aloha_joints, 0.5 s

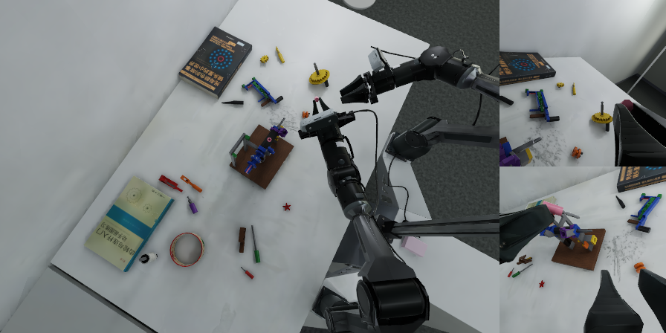R joints -27 62 -31 71 57 -69, 274 -249 200, 68 51 -53, 27 -84 -47, 33. L joints -53 104 -69 -8 -21 -19, 328 -150 255, 62 -76 -18, -67 -63 39, 10. Camera 321 237 876, 13 -22 -97, -87 -49 0
[-0.933, 1.812, -1.211, -0.144, -0.367, -0.327, 0.11, -0.477, 1.080, -0.535, 1.232, 0.990, -1.206, 0.36]

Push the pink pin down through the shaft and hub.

[-0.942, 1.777, -1.461, 0.409, 0.461, -1.092, 0.00, -0.477, 1.080, -0.535, 1.232, 0.990, -1.206, 0.36]
